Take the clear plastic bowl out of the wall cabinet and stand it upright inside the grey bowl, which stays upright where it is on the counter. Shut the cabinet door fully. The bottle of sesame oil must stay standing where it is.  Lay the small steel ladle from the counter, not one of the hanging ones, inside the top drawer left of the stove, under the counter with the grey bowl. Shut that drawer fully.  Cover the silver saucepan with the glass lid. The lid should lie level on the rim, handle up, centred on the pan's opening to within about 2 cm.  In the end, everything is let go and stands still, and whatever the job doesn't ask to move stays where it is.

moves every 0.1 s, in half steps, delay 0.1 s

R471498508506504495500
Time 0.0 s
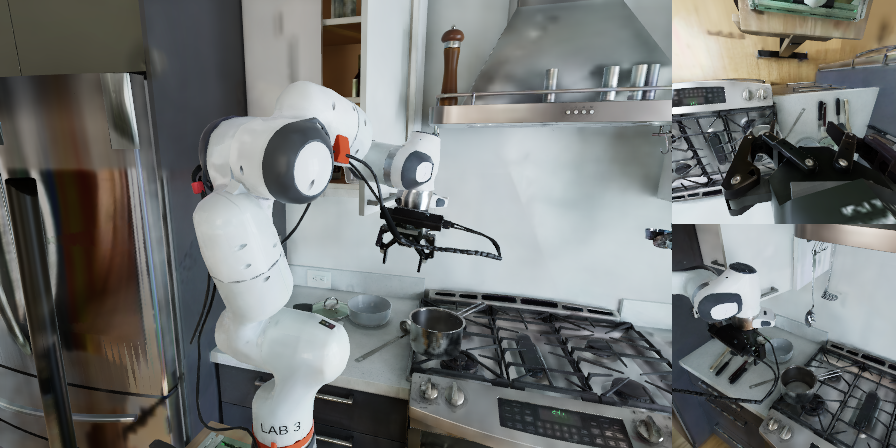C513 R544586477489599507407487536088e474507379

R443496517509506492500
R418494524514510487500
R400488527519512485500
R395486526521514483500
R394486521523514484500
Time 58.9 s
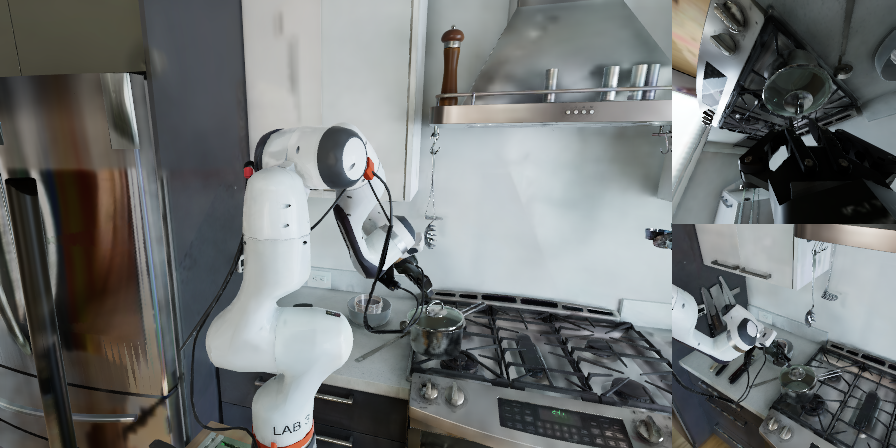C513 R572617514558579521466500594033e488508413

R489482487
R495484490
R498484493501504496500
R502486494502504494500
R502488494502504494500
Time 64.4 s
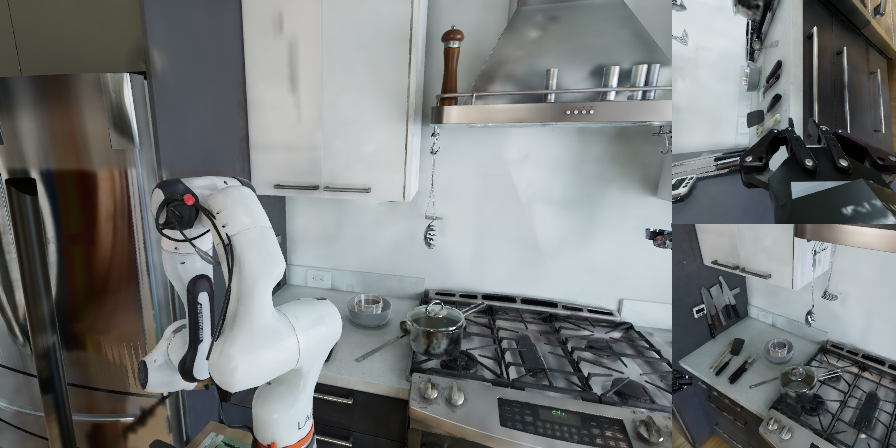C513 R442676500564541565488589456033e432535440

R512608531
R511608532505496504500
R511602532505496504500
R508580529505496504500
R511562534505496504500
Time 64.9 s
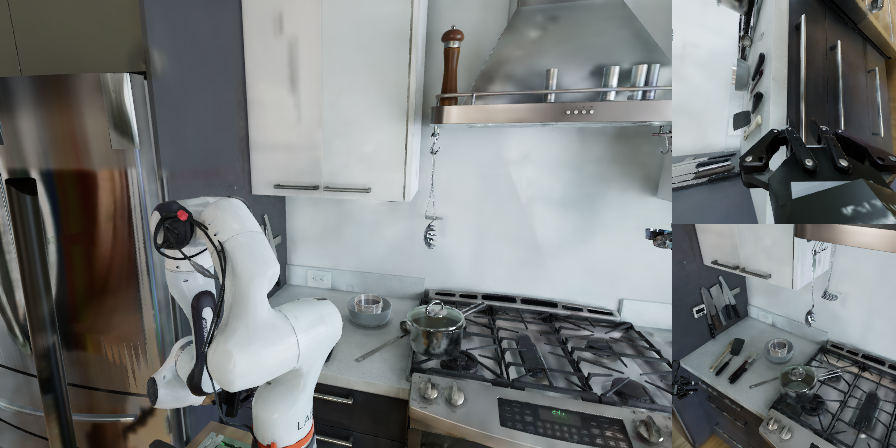C513 R445691503564541565488589456033e428546447

R514546537505496504500
R516536538505496504500
R512530531505496504500
R511526526505496504500
R510524524503496503500
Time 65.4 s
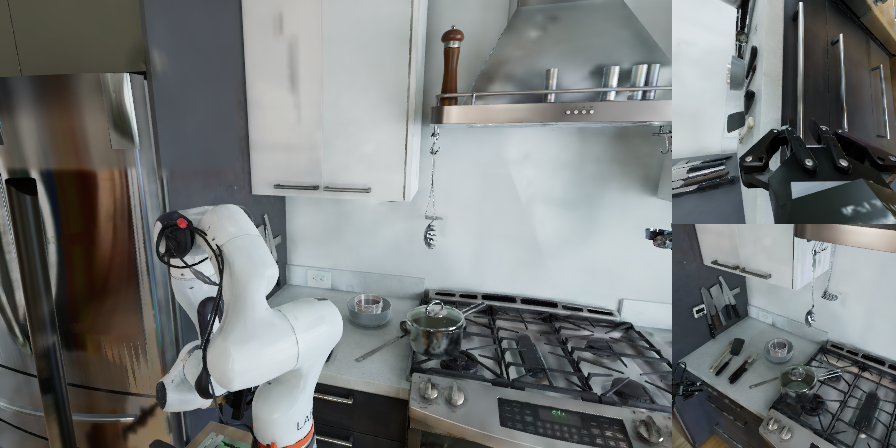C513 R447695508565540565488589457033e428551450

R510524524503496503500
R510524524503496503500
R512524524503496503500
R512524524503494503500
R507522519504494501500
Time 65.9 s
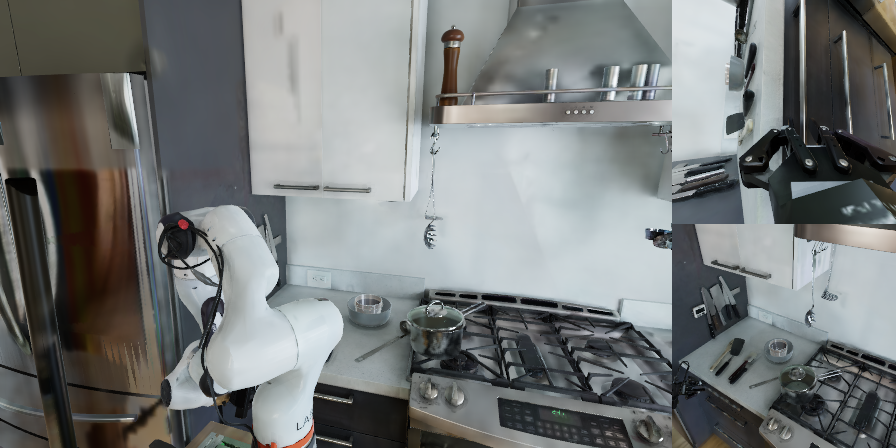C513 R449695511565540565487589457033e428552451

R504522514504494501500
R502520509503494503500
R500520508503494503500
R500518508503494503500
R500518508503496503500
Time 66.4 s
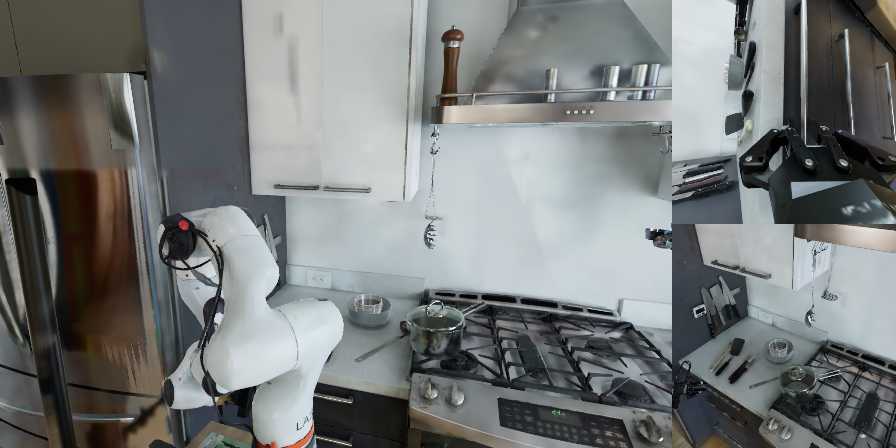C513 R450696512564540565488589457033e428553452

R502516507
R501512504
R501508502
hold
hold
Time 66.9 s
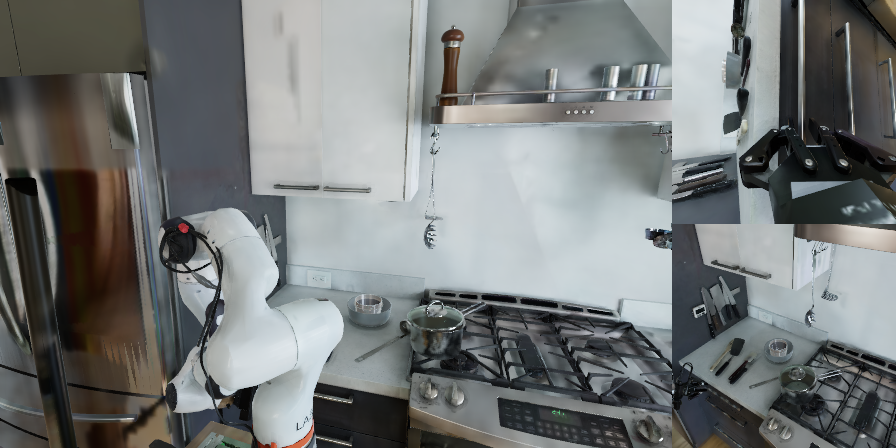C513 R450698513563540567487590458033e428554453

hold
R498496499
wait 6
R501496498500500500467
R501496498500500500467
R501496498500500500470
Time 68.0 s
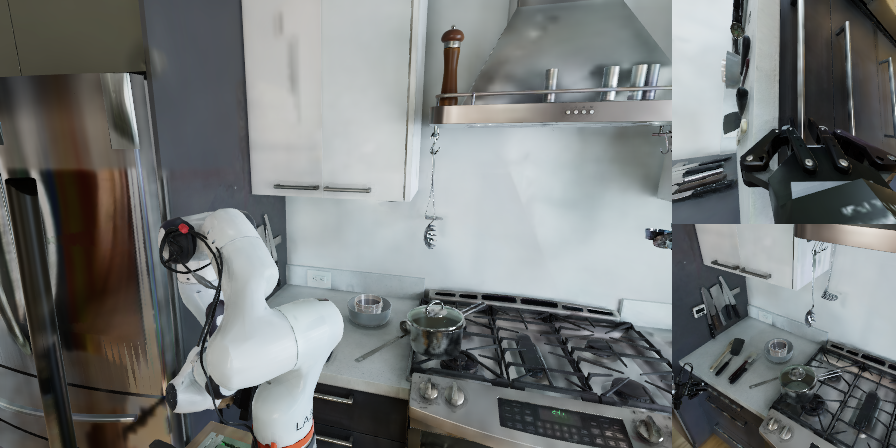C513 R450698513563540567487590458021e428555453

R501496498500500500480
R500494500501500498487
R500494500501500498487
R500494500501500498487
R500494500
R500494500
R500494500
R500494500
R498496487496500499490
R493496475494500500490
R488496457482498505490
R482496439471498508490
R478498425458498515490
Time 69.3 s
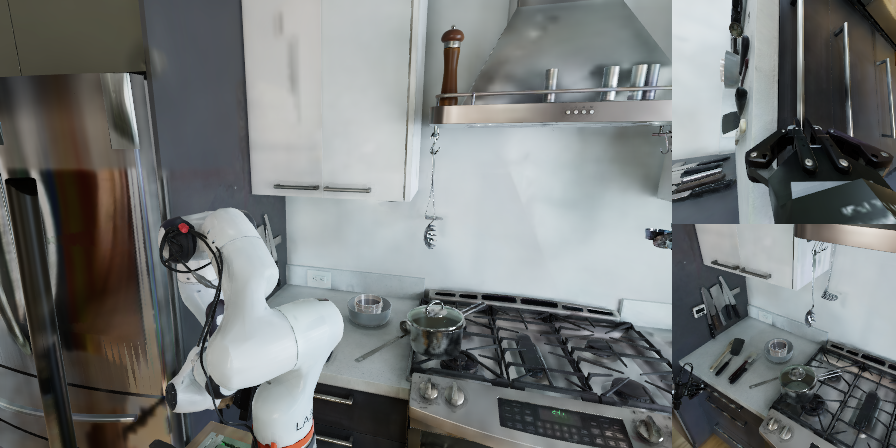C513 R449699510561545565486587453014e430551453

R476498418451498517490
R476500416446498520490
R476500416444498521490
R475500414444498521490
R474500409444498521490
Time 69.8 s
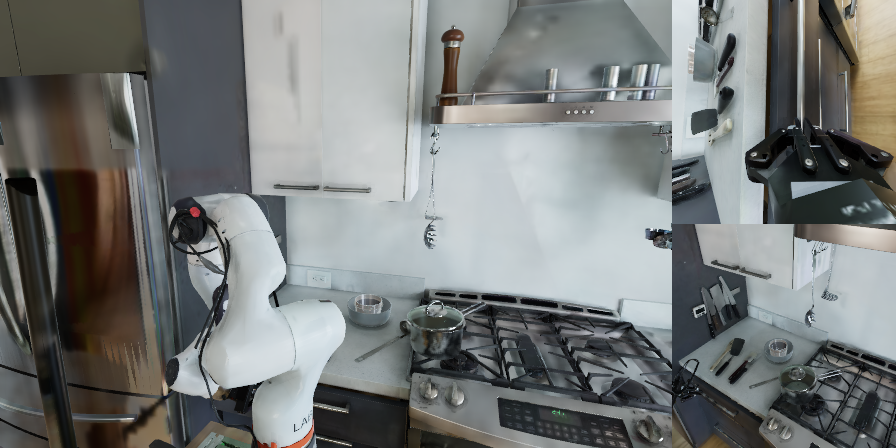C513 R446699500555566551479570431014e438542452

R472500402444498519490
R470500394446498520490
R468500389446496520490
R468502387448496520490
R476502410462498516490
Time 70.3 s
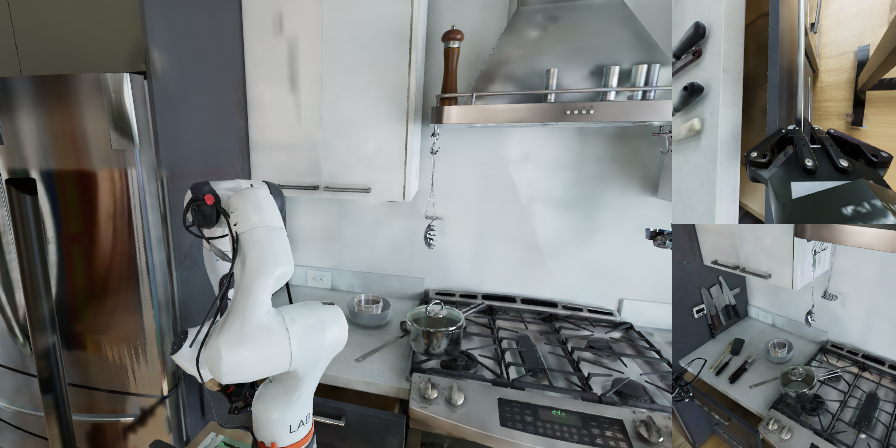C513 R442699486547584528475543413013e446535451

R483502437476500512490
R490502462486500506490
R494500477491500504490
R500500494493500504521
R501500502493500504521
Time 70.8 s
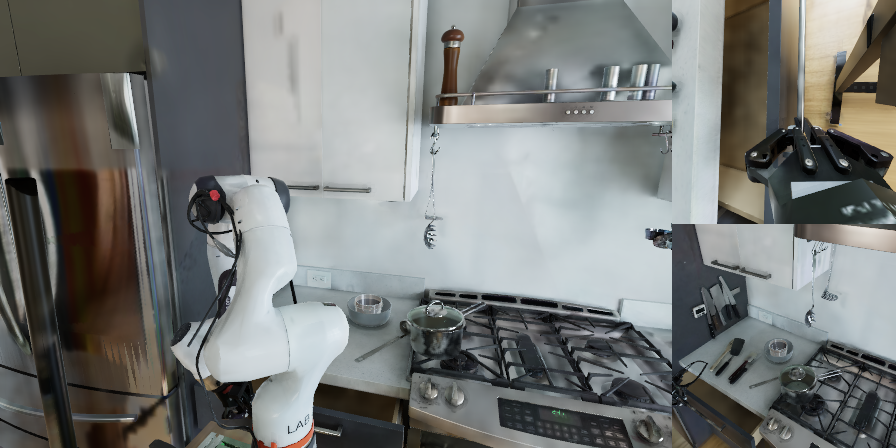C513 R440699480543587521474535410013e449533450

R501500502495502503521
R501502502496502501512
R485468494499516510500
R472430490501528519500
R469406491503538526500
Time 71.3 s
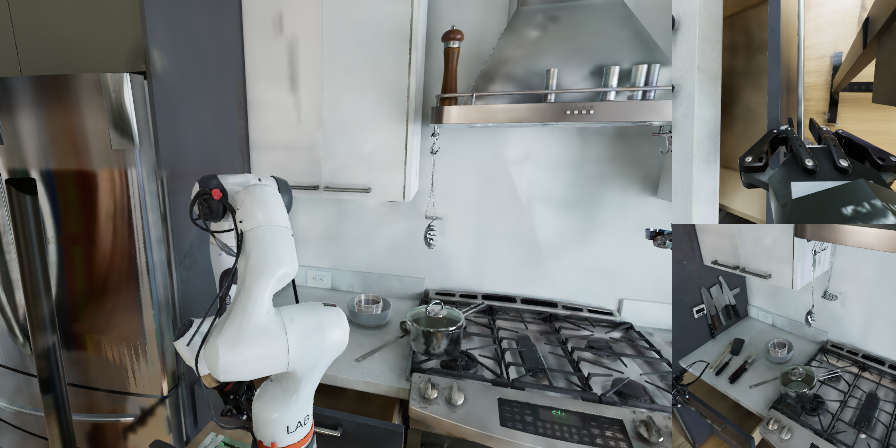C513 R438695479540590516465532412034e453529447

R478392496506542529500
R505412510508544529492
R527436520506544529492
R544460529506546529488
R550474535504546530494
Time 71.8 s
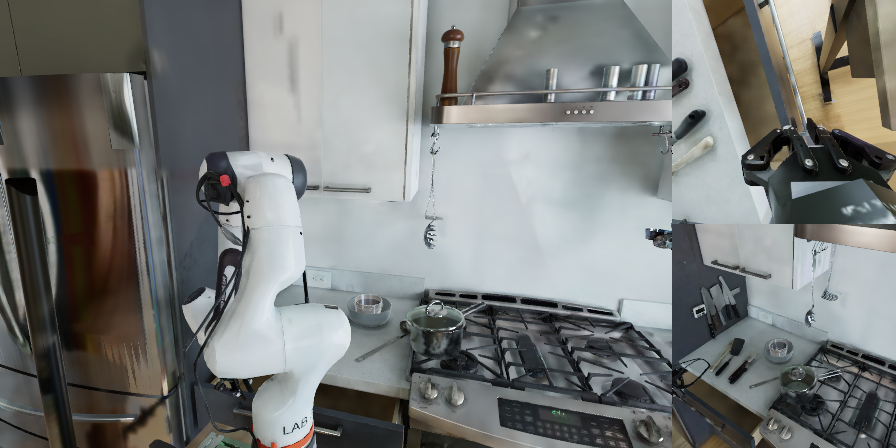C513 R438681482529595512440528425024e461519438

R551482540504548530489
R548484541506548531494
R542484541506544529489
R538486536505538524494
R531488530504532522494
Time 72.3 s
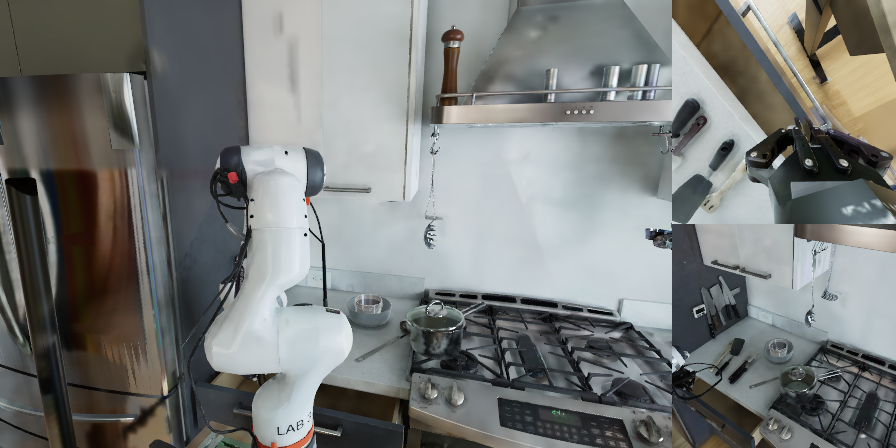C513 R447678489514599509417517446008e469516436

R519492520502522515500
R514494517501518513493
R510496515501516511493
R508496515501514511495
R508496515501514511500
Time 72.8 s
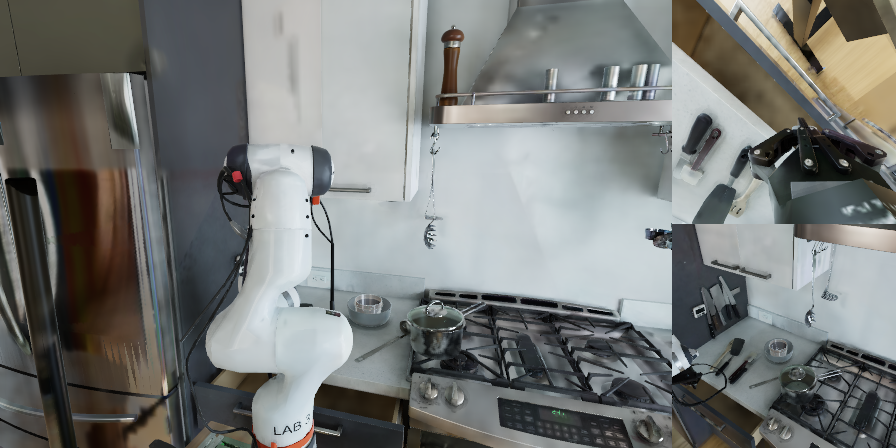C513 R451676493508599509410511457000e473516435

R511496513501514511500
R511496513502514509500
R509498513502512509500
R504500509502508507500
R498500506501504504500
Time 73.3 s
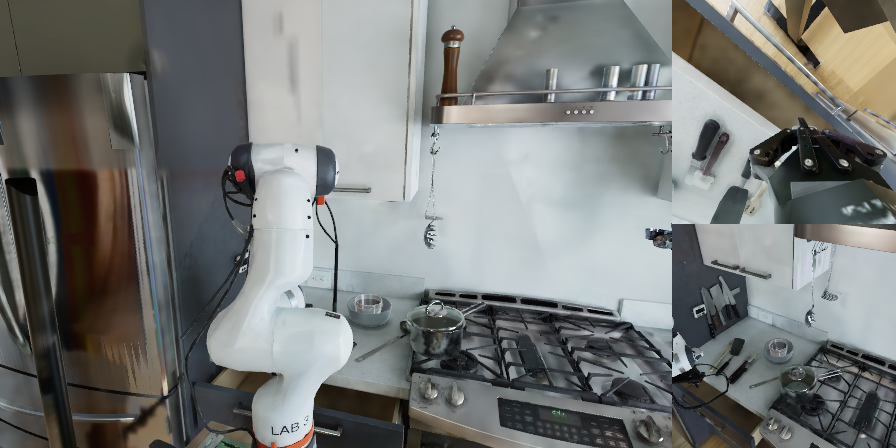C513 R454675495504599510407507464000e475515435

R495502503
R495502503
R495502503
R497502503
R497502503
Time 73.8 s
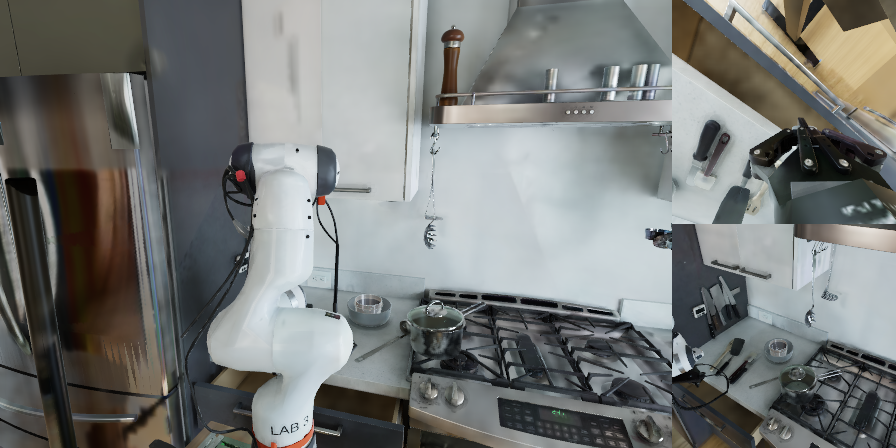C513 R453675495504599510407507465000e475515435

R499504502
R499504502
R499504502
R498504499
R498504499
R498504499
R498530499
R498556499
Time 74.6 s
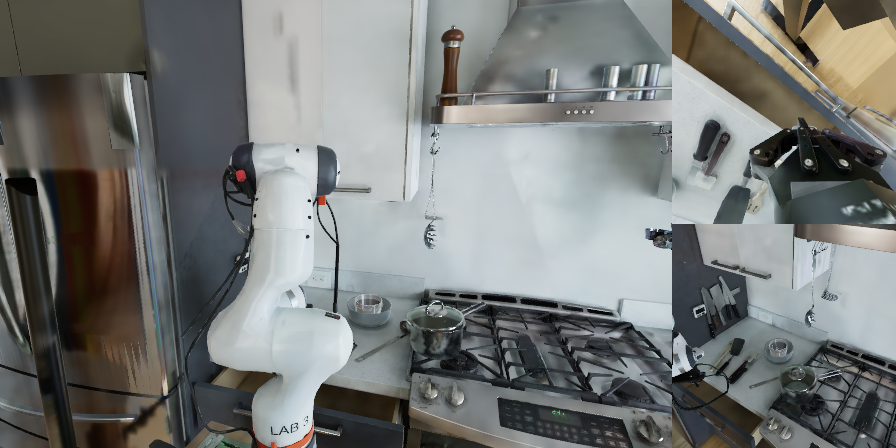C513 R453675495503599510407506465000e475517437

R500578500
R498590506
R497592512
R496590515
R493576508
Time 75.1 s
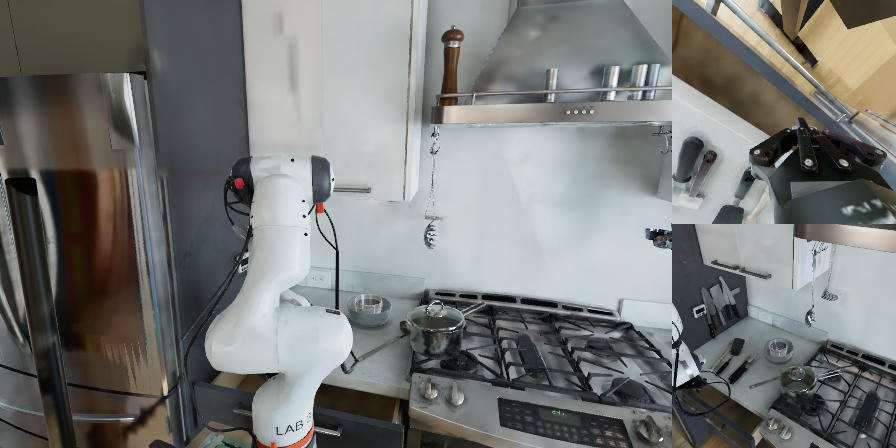C513 R453687493501600509407504465000e470523446

R492562498
R490542483
R487524471501504496500
R481516443494516498500
R475514414487528501500
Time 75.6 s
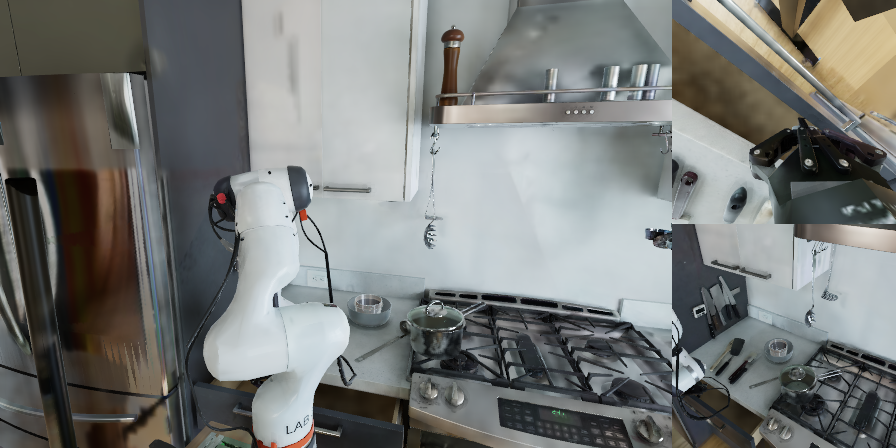C513 R452694492502599510406505467000e460530452

R474512397482536503500
R473510390482536503500
R476504395483534501500
R485500421485524500500
R490494435488522499500
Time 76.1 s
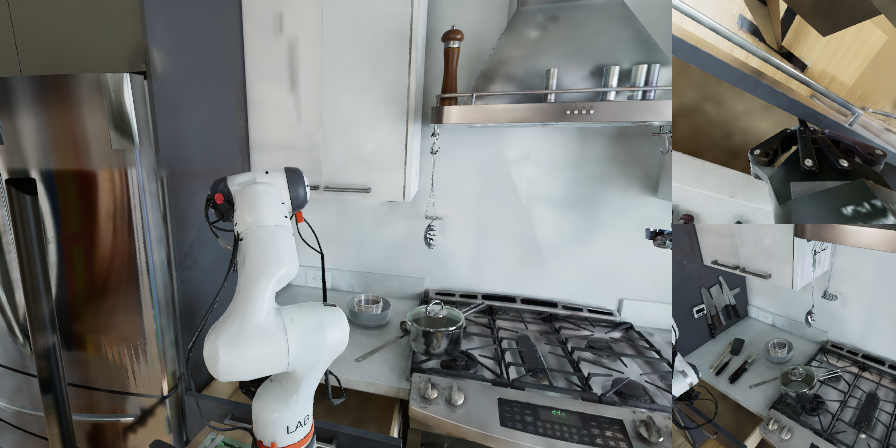C513 R447697478499600502401499485000e459530452

R498492449490520497500
R503490459493520496500
R504490466493518494500
R504490466493516494500
R502492463493514494500
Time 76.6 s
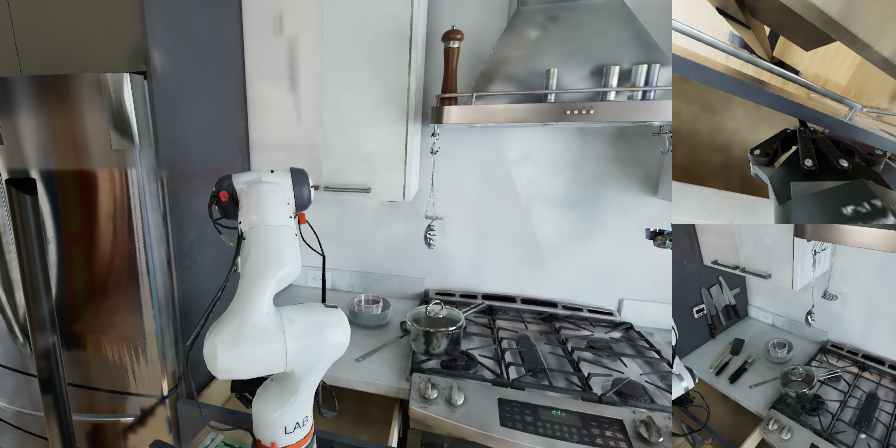C513 R445697473496600498400496494000e461530452

R501492461493514494500
R502492459493514494500
R502492463493510494500
R503492468495508494500
R503492474495506494500
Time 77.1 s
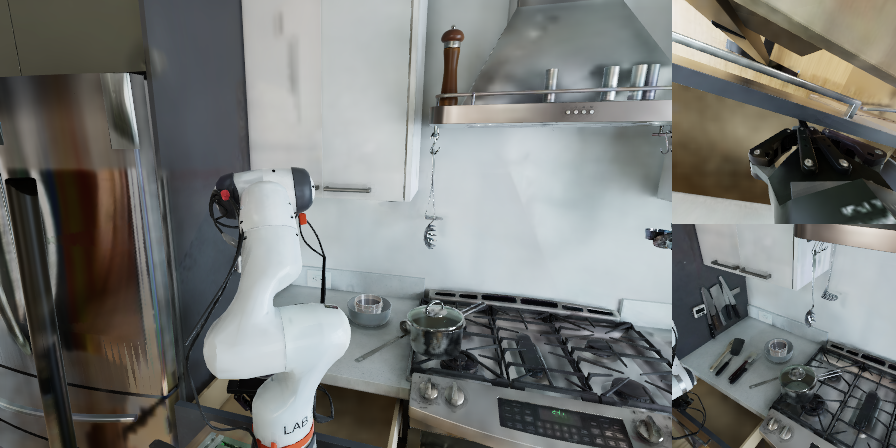C513 R444697470496600496400496499000e462529451

R506492479496504493500
R506492481498504493500
R506492481498504493500
R506492481498502493500
R505494483497500495500
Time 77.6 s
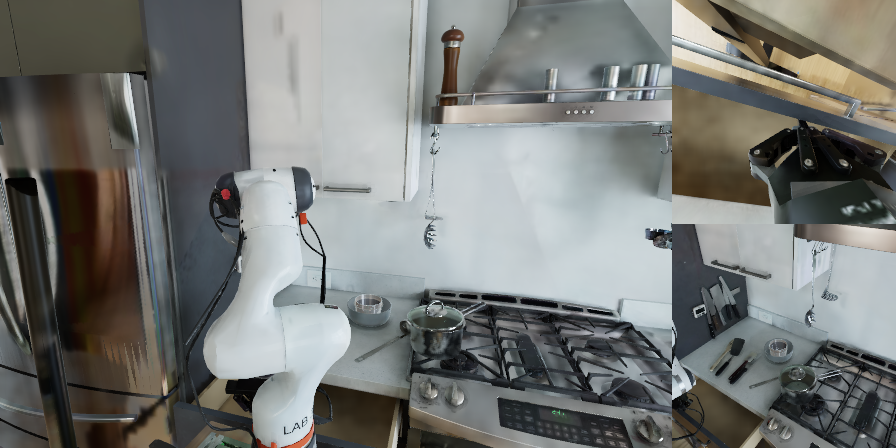C513 R445696469497600496400497501000e462529451

R503496488
R502498494
hold
hold
R500502506
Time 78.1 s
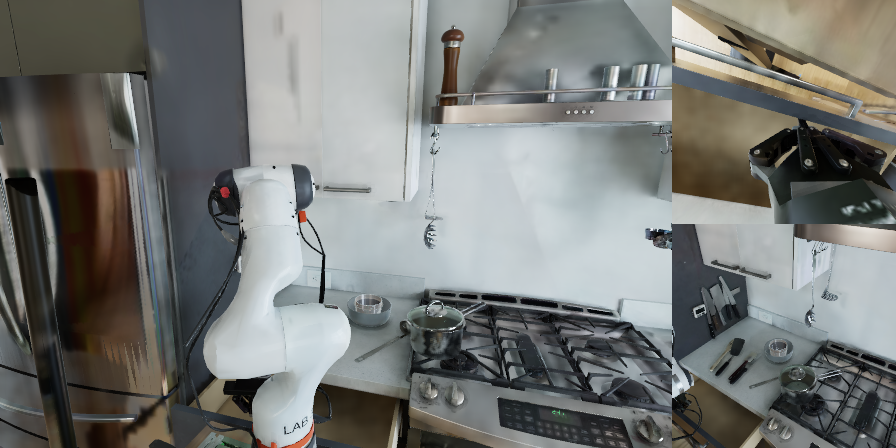C513 R445696467499600495400499501000e462527449

R500502506
R500502506
R500502506
R500502506
R500502506
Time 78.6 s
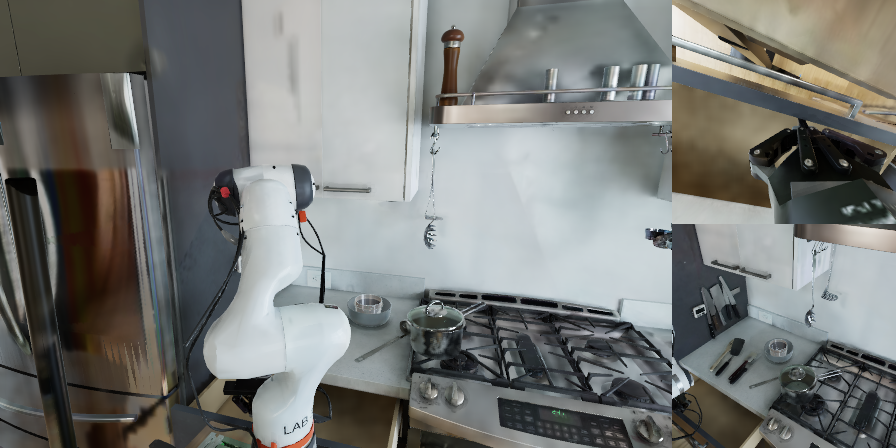C513 R445695467499600495400499500000e463527449

R500502506
R503462524502502501514
R505420539
R501384561502500501522e617414397
R504358578502500499513e591404366
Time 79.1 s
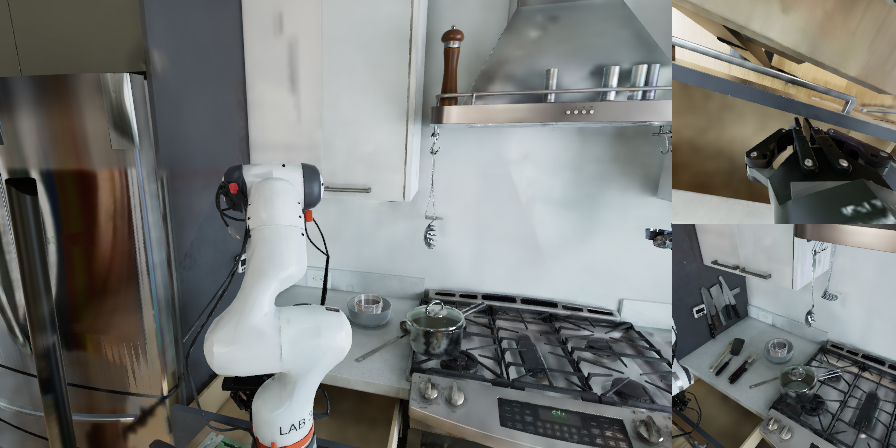C513 R443691470497600494400497502015e469523445

R506346581503498497536e542406348
R501344575501496496529e492414340
R501380548499494496522e472436373
R505420524499494496513e466458409
R506458508501494498500
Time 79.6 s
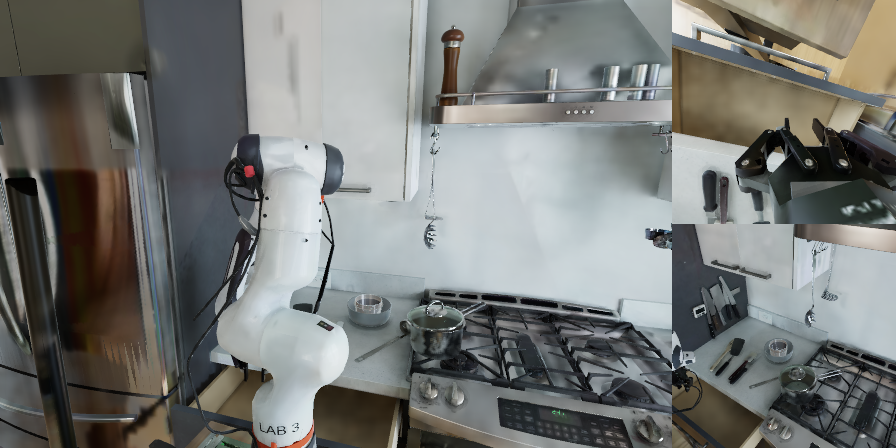C513 R442668484499600496400499503051e477512428

R504484501
R501496498
hold
hold
R496498501
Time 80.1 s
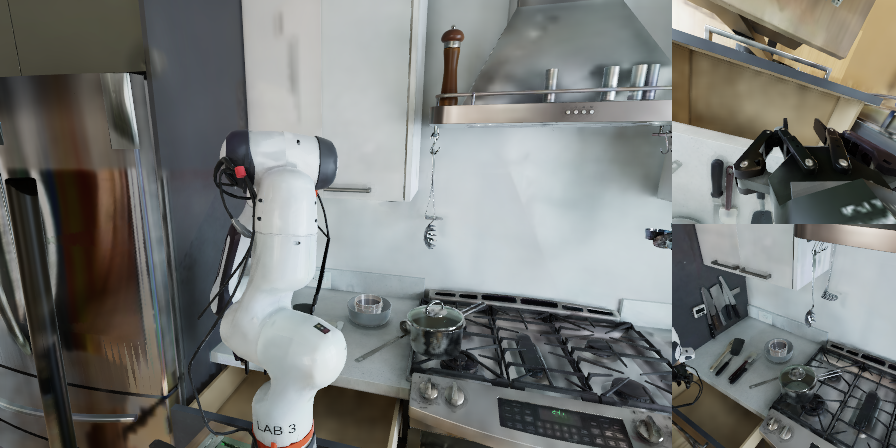C513 R443667483499600495400499502051e475510424

R496498501
hold
hold
hold
hold
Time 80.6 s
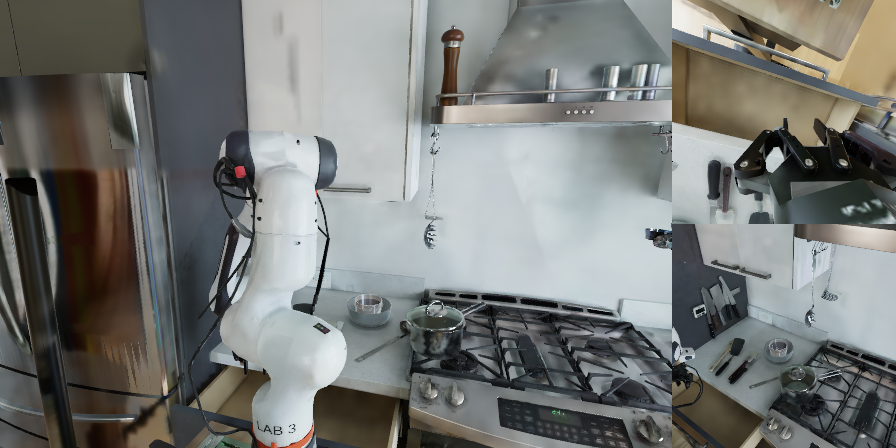C513 R442667483498600495400498501051e475510424

R504498514502504499500e505502504
R515490548504512499500e518506516
R540480601508526500500e541512531
R579470660515542500500e570522547
R630464704517556499500e601534562
R692466728520570497500e633548574
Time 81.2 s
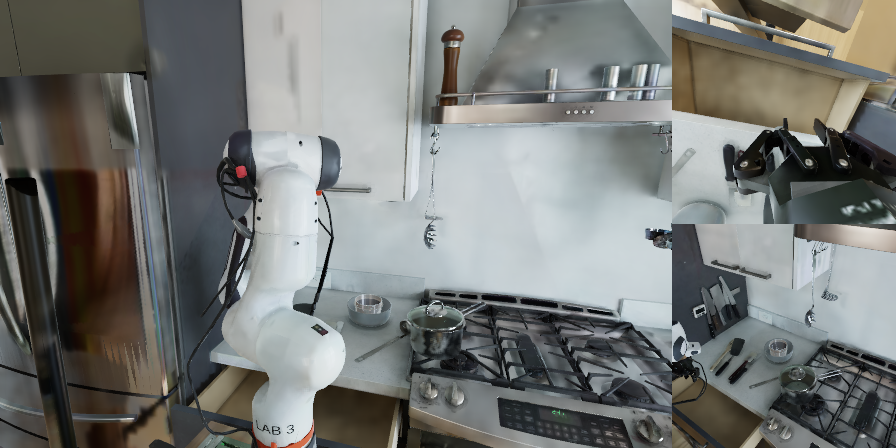C513 R456660505501600506402500520051e482512426

R651486669511554499500e614544566
R696492663513562498500e630556563
R743494654516570494500e639564553
R695498617512556493500e609554540
R746498607515562490500e620560533
